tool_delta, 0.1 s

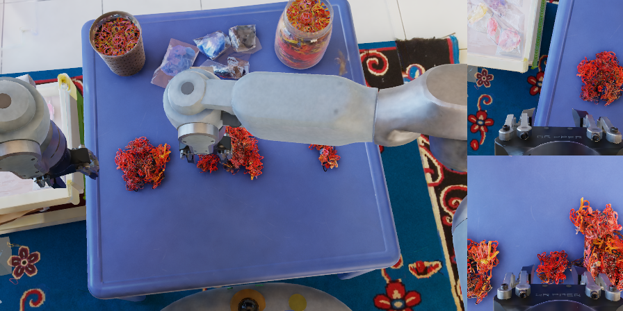R -51 981 293, 0 100 -1, 100 0 1, 51. L -269 871 225, 0 100 0, 96 0 29, 52. Camera 994, 0 96 30, 100 0 0

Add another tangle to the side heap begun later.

R501500502500501500479 L500500500500500500500
